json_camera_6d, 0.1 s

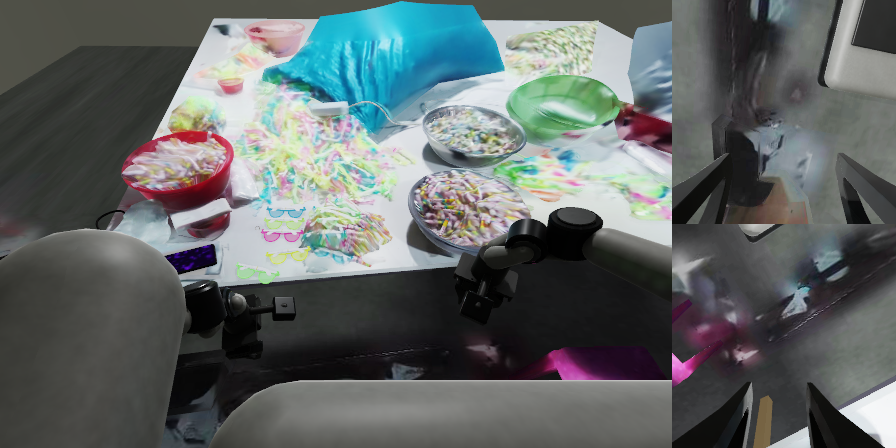R 268 157 661, -6 75 66, -86 -37 34, 34. L -170 244 698, 16 68 72, 19 69 -70, 66. Base. Camera 757, 0 -70 -71
{"right": {"position": [0.268, 0.157, 0.661], "rotation": [-0.499, 0.551, -0.669, -0.865, -0.366, 0.344], "gripper": 0.034}, "left": {"position": [-0.170, 0.244, 0.698], "rotation": [0.968, -0.249, 0.014, 0.188, 0.694, -0.695], "gripper": 0.066}, "base": [0.000, 0.000, 0.000]}

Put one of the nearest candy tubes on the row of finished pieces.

{"right": {"position": [0.268, 0.157, 0.661], "rotation": [-0.499, 0.552, -0.669, -0.865, -0.367, 0.342], "gripper": 0.034}, "left": {"position": [-0.170, 0.244, 0.698], "rotation": [0.968, -0.249, 0.014, 0.189, 0.694, -0.695], "gripper": 0.065}, "base": [0.010, -0.001, 0.000]}
